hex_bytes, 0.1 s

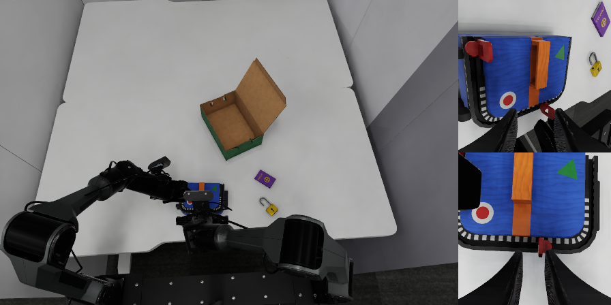R -81 873 218, -2 89 45, 100 2 2, 16. L -135 842 265, 64 77 -1, 77 -64 3, 30. Camera 939, 0 90 44, 100 1 0

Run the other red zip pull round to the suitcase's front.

7DE84580A7EC76C7D7D5E7C67D57F08927DF7F6B22
